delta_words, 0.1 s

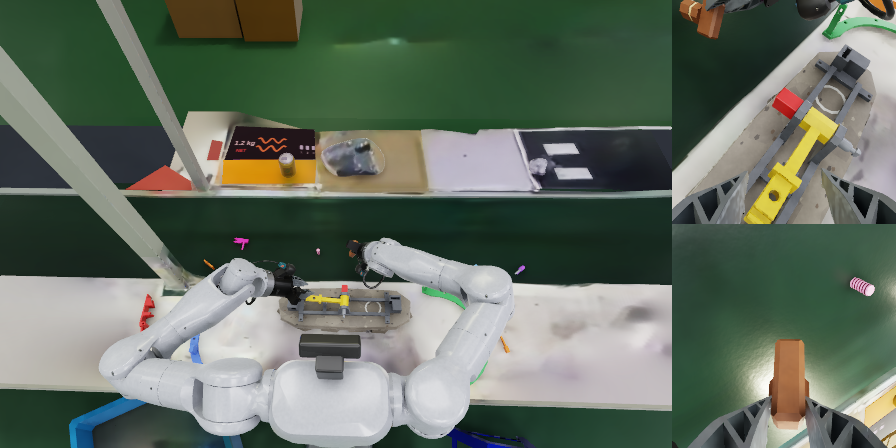R 45 1207 652, -32 78 54, -83 -50 23, 16. L -114 1148 480, 69 70 19, 50 -27 -82, 40. Camera 1317, -2 85 53, 100 2 0

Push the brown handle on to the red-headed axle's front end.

R right 1 up 8 near 9 tipleft 4 close 16 L right 1 up 2 near 1 tipnear 2 ccw 3 tipright 2 open 1
